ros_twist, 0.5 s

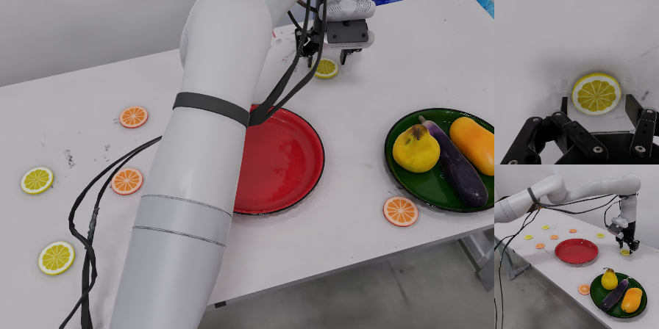R 760 13 23, 20 5 -98, -26 97 0, 67. Camera -2 3 707, 56 15 -81, 19 -98 -4

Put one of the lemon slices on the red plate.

twist: {linear: {x: 0.000, y: 0.000, z: -0.017}, angular: {x: 0.00, y: 0.00, z: 0.00}}
gripper: {position: 0.068}
